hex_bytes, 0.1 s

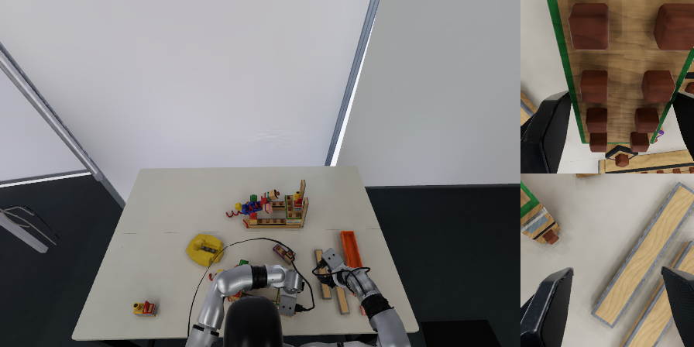R 227 895 343, -34 83 45, 81 1 59, 54. L 97 925 305, 4 97 23, -97 -2 23, 63. Camera 1015, 0 74 67, 100 0 0

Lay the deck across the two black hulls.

80080080080080080058C8187FF800800800800622
